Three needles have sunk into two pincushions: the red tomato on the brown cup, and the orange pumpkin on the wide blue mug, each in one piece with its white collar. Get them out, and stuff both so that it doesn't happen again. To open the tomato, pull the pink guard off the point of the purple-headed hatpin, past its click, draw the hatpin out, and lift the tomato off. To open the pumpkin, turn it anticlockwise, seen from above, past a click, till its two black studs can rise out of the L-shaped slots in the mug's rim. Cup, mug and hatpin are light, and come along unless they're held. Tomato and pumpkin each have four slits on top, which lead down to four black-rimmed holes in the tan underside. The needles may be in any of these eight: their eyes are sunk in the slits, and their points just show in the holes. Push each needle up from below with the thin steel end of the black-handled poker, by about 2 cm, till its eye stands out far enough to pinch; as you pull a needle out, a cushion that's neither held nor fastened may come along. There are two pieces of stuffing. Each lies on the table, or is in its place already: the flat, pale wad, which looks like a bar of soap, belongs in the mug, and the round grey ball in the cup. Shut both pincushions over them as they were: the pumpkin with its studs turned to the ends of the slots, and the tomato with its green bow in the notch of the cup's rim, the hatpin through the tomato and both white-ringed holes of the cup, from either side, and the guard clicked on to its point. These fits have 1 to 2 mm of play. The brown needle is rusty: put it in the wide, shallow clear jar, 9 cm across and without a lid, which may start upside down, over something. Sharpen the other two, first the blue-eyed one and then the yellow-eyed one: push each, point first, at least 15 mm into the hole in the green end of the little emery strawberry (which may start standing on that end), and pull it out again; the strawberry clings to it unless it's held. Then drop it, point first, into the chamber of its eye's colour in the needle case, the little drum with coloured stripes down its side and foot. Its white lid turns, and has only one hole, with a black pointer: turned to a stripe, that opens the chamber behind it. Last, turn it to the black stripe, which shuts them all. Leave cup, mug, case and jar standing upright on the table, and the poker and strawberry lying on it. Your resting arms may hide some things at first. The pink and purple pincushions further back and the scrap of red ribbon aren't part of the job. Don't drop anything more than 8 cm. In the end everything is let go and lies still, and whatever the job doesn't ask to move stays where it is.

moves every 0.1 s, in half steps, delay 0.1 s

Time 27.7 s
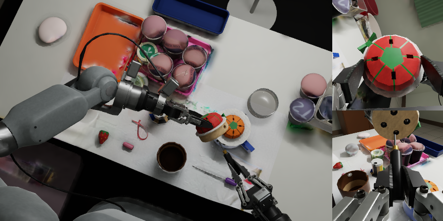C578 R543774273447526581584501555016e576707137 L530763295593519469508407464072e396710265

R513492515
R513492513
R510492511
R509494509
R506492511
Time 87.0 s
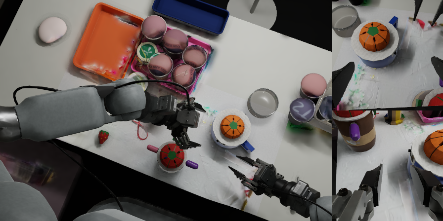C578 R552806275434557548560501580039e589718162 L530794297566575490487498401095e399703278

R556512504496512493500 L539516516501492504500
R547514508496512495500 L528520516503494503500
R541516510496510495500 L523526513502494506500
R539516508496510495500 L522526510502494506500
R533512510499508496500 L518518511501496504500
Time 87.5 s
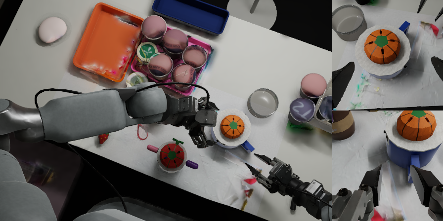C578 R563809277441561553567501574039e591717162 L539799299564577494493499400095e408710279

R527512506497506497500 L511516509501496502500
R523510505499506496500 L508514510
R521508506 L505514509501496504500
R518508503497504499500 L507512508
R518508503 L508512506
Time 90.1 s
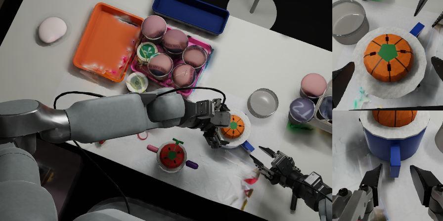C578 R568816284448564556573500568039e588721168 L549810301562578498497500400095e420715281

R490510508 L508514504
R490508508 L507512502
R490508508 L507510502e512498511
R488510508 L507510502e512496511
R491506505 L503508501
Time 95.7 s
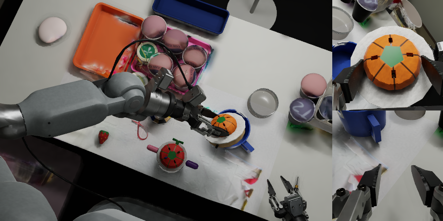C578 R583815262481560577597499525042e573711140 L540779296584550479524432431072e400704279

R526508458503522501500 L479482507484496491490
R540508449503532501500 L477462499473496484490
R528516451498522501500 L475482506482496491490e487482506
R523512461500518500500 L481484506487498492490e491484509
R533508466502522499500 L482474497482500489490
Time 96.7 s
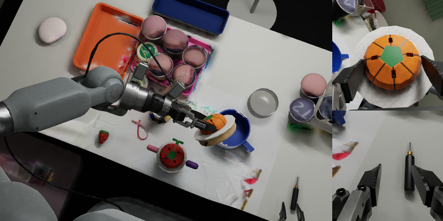C578 R594819245509558581599500489042e557708132 L532767294592527470511411456072e395700278

R516510484499510498500 L491488505492498496490e497488511
R517508488499508498500 L491494503495500497490
R513510487500508500500 L492492503494500496490
R515508489500508500500 L492492503494498496490
R513508489500508500500 L494492502495498497490
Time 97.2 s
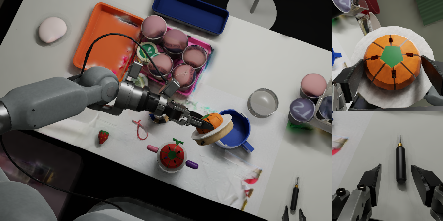C578 R597821241515557580598500481042e554709132 L530764294593521469508408462072e394699279

R513504494 L494496502e499492509
R508502497e508498499 L497496503e501492510
R506500500
L501498504
L501498504
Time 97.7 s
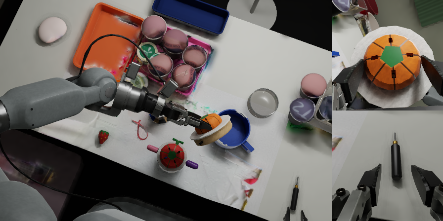C578 R599822241518557580598501478042e554709132 L529764294593519469507407464072e394698280

L501498504
L501498504
L501498504
L501498504
L501498504
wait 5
R503510516
R507520527
R505518528
R503518520
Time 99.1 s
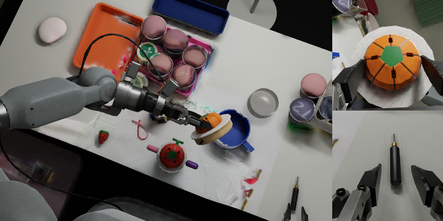C578 R600823243518557580598500478042e555711134 L530764295593519469507407464072e394698280

R501516516
R501514516
R500512513
R499512511e513506508
R499510509e515504508
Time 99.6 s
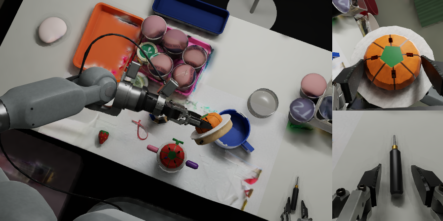C578 R601827248518557580598500478042e556715138 L530764295593519469507407464072e394698280

R499508511
R500508513
R501506508
R499504503500500500460
R497502499500500500460
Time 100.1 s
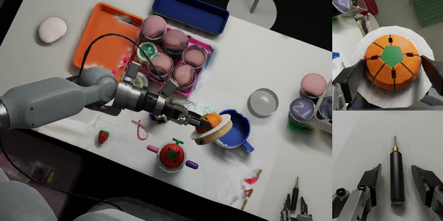C578 R601829250518557580598500478036e558716140 L530764295593519469507407464072e394698280

R497500499500500500471
R497500499500500500485
R496500499500500500486
R496500501500500500485
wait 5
R492476501501496502490
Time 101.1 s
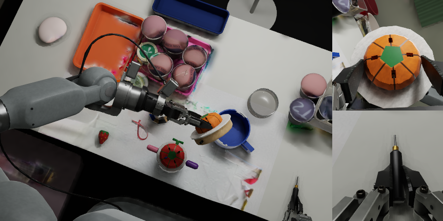C578 R601829250518557580598500478016e558716140 L530764295593519469507407464072e394698280

R484452503503492501490
R465430514509482501490
R442422521513474502490
R430422525513472502490
R422426526513472502490
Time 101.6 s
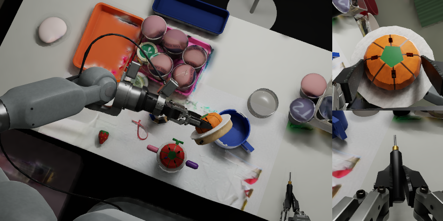C578 R592815253505552585600502493016e561710134 L530764295593519469507407464072e394698280

R419428529516470503490
R421432528514470504490
R423432528513472502490
R419430529513472502490
R417432530513470502490
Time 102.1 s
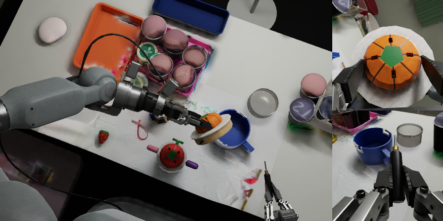C578 R571797260481542589598504519016e566705131 L530764295593519469507407464072e394698280

R418432532515470501490
R418432533515470501490
R418434533514470504490
R421434541514470504490
R422436545513470502490
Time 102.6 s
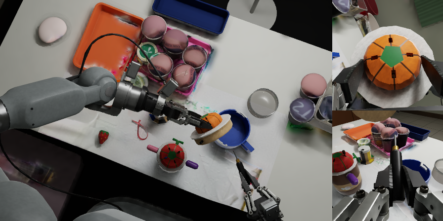C578 R550781268457531585589502545016e571705133 L530764295593519469507407464072e394698280

R455460530509484501490
R487486511504496501490
hold
hold
hold
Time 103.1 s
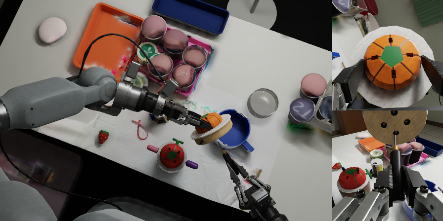C578 R542775273448526582585500553016e574707136 L530764295593519469507407464072e394698280

hold
R500478500
R499456498
R499456503
R496472508
R499486504
R503494501
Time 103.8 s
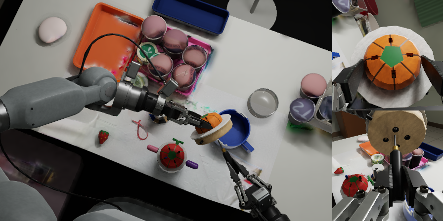C578 R541768273448526582585501553016e575705134 L530764295593519469507407464072e394698280

hold
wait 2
R498496507
R494494513
R493494511
R494498506
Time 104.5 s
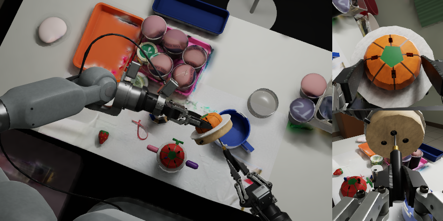C578 R541767275449526582585501553016e575705134 L530764295593519469507407464072e394698280

R495500504
R495498504
R495498504
R494498506
R494498506
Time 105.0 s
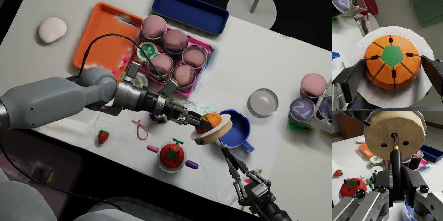C578 R541767276449526582585501553016e575705135 L530764295593519469507407464072e394698280

R492496507
R491496509
R492496509
R496496506
hold
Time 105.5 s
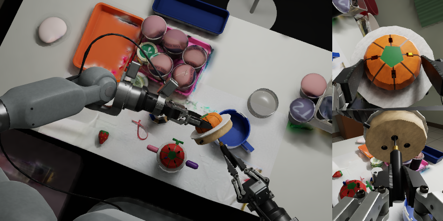C578 R540766277449526582585501553016e575706135 L530764295593519469507407464072e394698280

hold
R496496506
R493494511
R493494511
R493494511
R491494511
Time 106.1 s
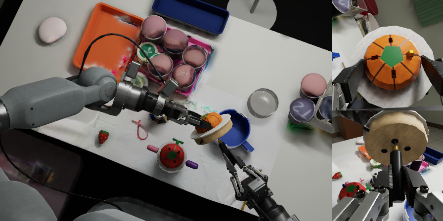C578 R539766279448526582585501553016e575707136 L530764295593519469507407464072e394698280

R493494511
R496496506
hold
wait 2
R509506484
R521514468
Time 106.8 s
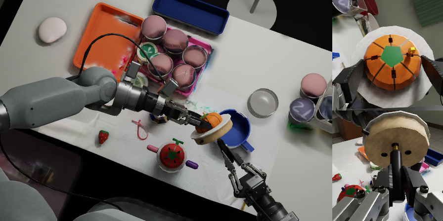C578 R538765280448526582585501553016e574708137 L530764295593519469507407464072e394698280

R534526457
R540532455496502499490
R548542461492506496490
R552548466490508495490 Le502490512
R535532480493504498490 Le503490514
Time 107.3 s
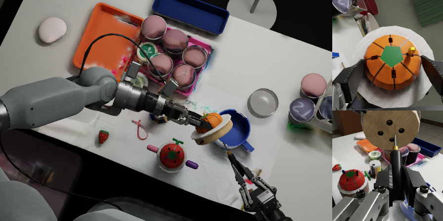C578 R546771271451528582586501551016e576703133 L530764295593519469507407464072e394697280

R530526484496504499490 L473516507508500506490
R533528485495504497490 L449530517516500511490
R540536480492506496490 L437538521520498515490
R527522487497504497490 L466518511511498509490
R525524487497504499490 L465518508509500508490
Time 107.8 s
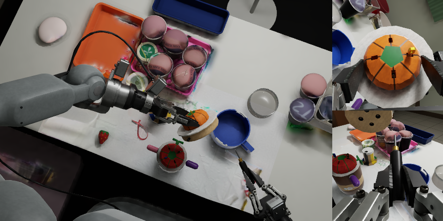C578 R554778267454533583588501548016e577702132 L521770298592529473515412454072e390692280

R534530487495504497490 L453528509516500511490
R541536484493506498490 L439538518520498515490
R528522491496504499490 L465520508511498507490
R526524489496504499490 L465522508511498507490
R532528489495504497490 L451532512516498511490
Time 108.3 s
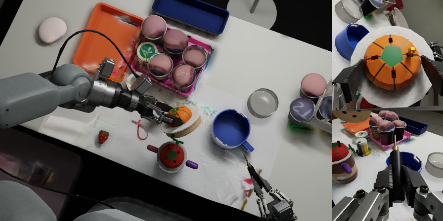C578 R561784264458536583589502545016e577702133 L510776302589540478522420444072e385687278

R541534484494506496490 L436540517518498517490
R528522489 L464522506509500509490
R526524489496504499490 L466520507511500507490e486494484
R532530489495504497490 L453530511516498511490e483490480
R540534487493506498490 L439536518520496515490
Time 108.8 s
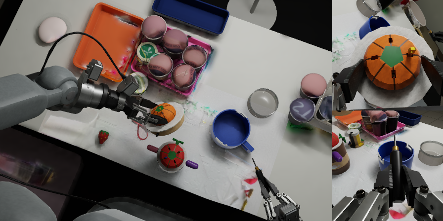C578 R567791262462540583591502541016e578703133 L498784305584552486531432434072e381683276

R526522489 L465518509511500507490
R528522489495502497490 L465520508511500507490
R534530487495504497490 L452532514516498511490
R542536486495506497490 L437542514518496515490
R527524491 L464524506509498509490
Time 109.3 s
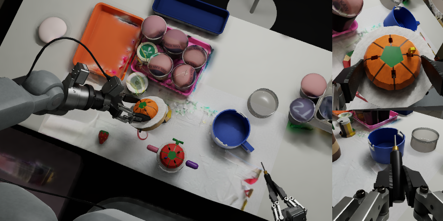C578 R575797259465544583593502538016e578704135 L485792310578562496539446425072e378679273

R525522492497504497490 L464524506511500509490
R530528490495504497490 L452532514516500511490
R539536485493506498490 L437542514518498515490
R526524489 L460526507511498509490
R526524489496504499490 L462524506511498509490
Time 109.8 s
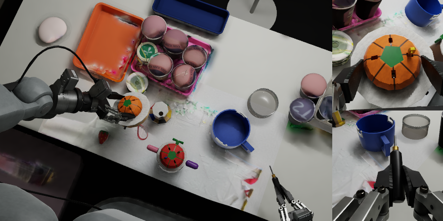C578 R582804257469548582594502534016e579706137 L474799313572569506544461419072e376677271

R532530489495504497490 L450534515517498513490
R538536487495506497490 L437542514518498515490
R522524491 L461526504509500508490e495506485
R520526489496504499490 L462528506509498509490e495508485
R527532487495504497490 L453534518516496511490
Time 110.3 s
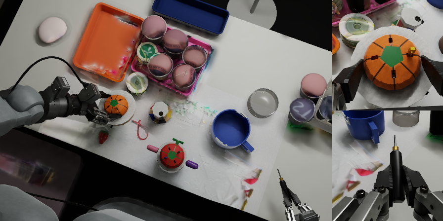C578 R588810255473551582595501531016e579708139 L463807317565575516548476416072e375677269

R535538484493504498490 L444542515520498515490
R522524491 L464530506511500509490
R522530491495504497490 L473528503508498506490
R526538489495506497490 L473530507511498509490
R525540487495506497490 L469534502509500509490
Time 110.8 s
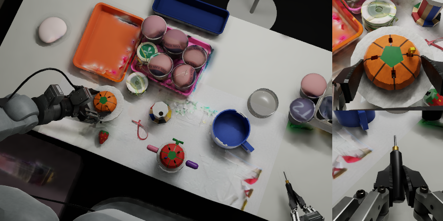C578 R595818253477554581596501527016e580710142 L453815321557577527551492414072e375679267

R522534489495504497490 L477526501508500506490
R518528492 L478522505506498506490
R515522493496502499490 L484518501504498505490
R508514493 L492510501
R503512495 L497512497
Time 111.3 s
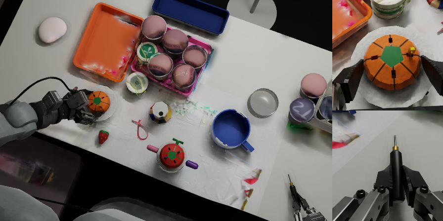C578 R599824252480557580597500524016e580713146 L447820322553578533552500415072e376682267

R501516496 L499514498
R501518496e489514512 L499516496
R501518496e489514512 L499516496
R506514498 L499516496
R506510498 L501512496
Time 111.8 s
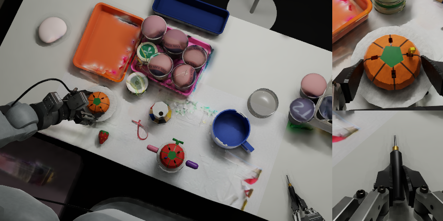C578 R599828252480558579597500524016e579715148 L447823322553578533552501415072e377684267

R501506497 L499506498
R499504496 L501502497
R499502496 L501502496
R499502496 L501502496
R499502496 L501502496
R499502496 L501502496
R499502496 L501502496
L501502497
L499502498
L499502498
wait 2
L501502497
R500500500500500500522 L501502497500502500522
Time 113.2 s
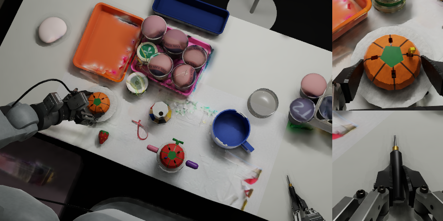C578 R600829251480558579597500524016e579716148 L447824322553578533552500415072e377685267

R500500500500500500522 L499502498500502500522
R500500500500500500518 L499502498500500500520
R500500500500500500506 L499500503502498499506
hold
hold
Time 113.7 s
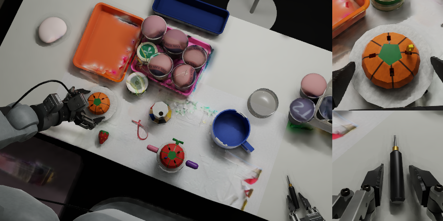C578 R600828251480558579597500524036e579715148 L447825321553578533552500414093e377684267

L499498504
R492478490500498500500 L489478504500498500500
R484454482500494500500 L480460503499496503500
R466448494499490498500 L472460509499492503507
R449450513499486496500 L478466518500490500507
R437452521499484498500 L475472519498490501505
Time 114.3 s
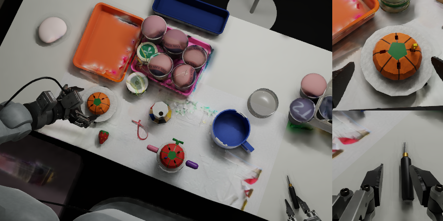C578 R595822249476559577596500529037e579710142 L442819323551579534556500417097e374679266

R461466515500490500500 L484480514498494501500
R459472516499490498483 L482482521498492501500
R447472518497488497483 L477478531498488501500
R434462524497486499488 L468474542499486503500
R457472516500490500500 L480480530501492502500
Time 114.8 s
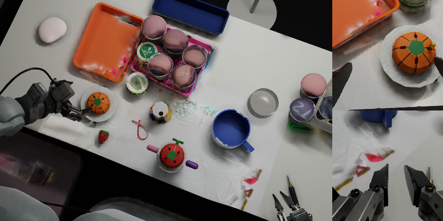C578 R583815252470561573592499539023e580706138 L437815326547581536562499422100e372674266

R457474516499490498500 L484486533500492500500
R445472518497488497500 L476490542498488501500
R433462527499484498500 L467488553499486503500
R456474519500490500500 L478490537501490502500
R458476518500490500500 L479494539501492502500
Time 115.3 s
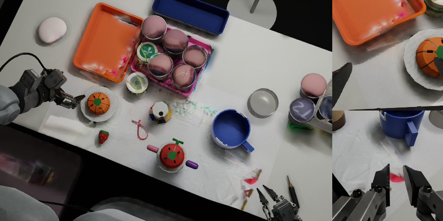C578 R569807257463563568587499549020e582704137 L430812336541582539571498429100e372672266

R446472522497488499500 L473496545499488503500
R434464528499484498500 L470492556499486503500
R454472521501490497500 L483494537500490500500
R456476521499490498500 L484496539500490500500e503512497
R446474522497488499500 L477500544498488501500
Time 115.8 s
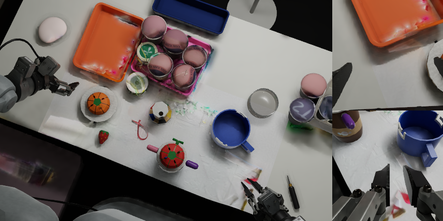C578 R556802261457565563582499558020e583704138 L424812344536584541577499436100e373673267

R435464528500486500500 L471496554498486501500
R456476519500490500500 L478498537501490502500
R456478521499490498500 L482496540501490502500
R447476524497486497500 L478500543498488501500
R432464529499484498500 L473496558500486500500
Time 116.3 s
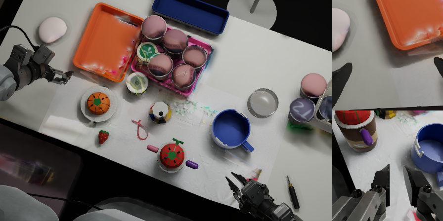C578 R544797265452568556575499566020e584707141 L418813353530585543583498444100e374677268

R455474523502490499500 L480496540501492502500
R454478521500490500500 L477500546499488503500
R448480521497488499500 L471506560497484503500
R436470530500488500500 L467502572499482503500
R453478522500490500500 L474498555500486500500
